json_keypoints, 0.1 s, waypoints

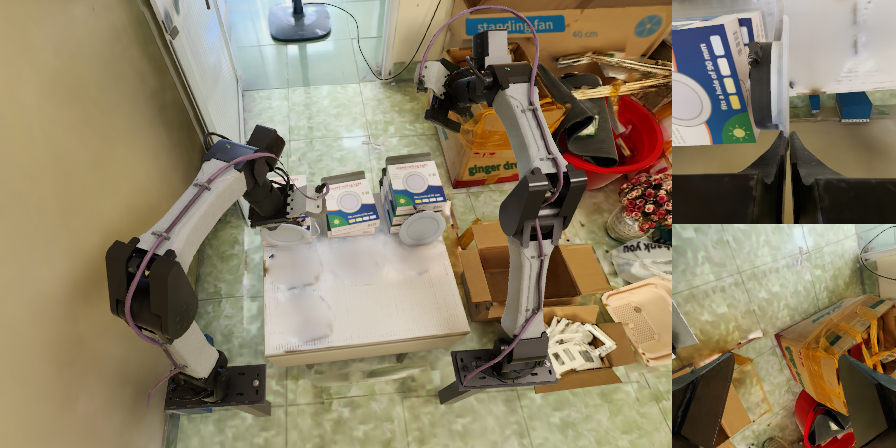R 573 -245 228, 57 44 -69, 82 -30 49, 86. L 303 169 165, 4 -28 -96, -100 6 -6, 3. Camera -131 41 896, 51 -1 -86, -6 -100 -2
{"right": {"points": [504.4, -298.2, 310.7, 529.9, -229.2, 202.1, 616.8, -261.0, 254.2]}, "left": {"points": [298.5, 202.7, 280.3, 292.0, 169.8, 164.5, 314.7, 168.4, 165.9]}}

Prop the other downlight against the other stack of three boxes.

{"right": {"points": [509.0, -307.6, 303.4, 537.8, -243.2, 192.7, 623.6, -276.5, 247.2]}, "left": {"points": [298.6, 210.1, 273.8, 277.8, 180.4, 159.0, 297.7, 180.1, 157.2]}}
